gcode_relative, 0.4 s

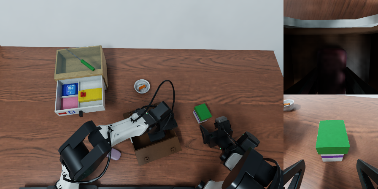R 289 -328 57, 84 32 -43, 35 -94 -2, 79. L 266 -100 24, 9 -29 -95, -95 -33 1, 38. Camera 18 -35 879, 46 1 -89, 2 -100 -1

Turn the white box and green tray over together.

T1 G91 G1 X6.4 Y1.8 Z-6.2 A-0.5 B0.1 C-0.1 S78.2
T2 G91 G1 X0.3 Y0.0 Z10.8 A-0.1 B-0.2 C0.0 S0.0
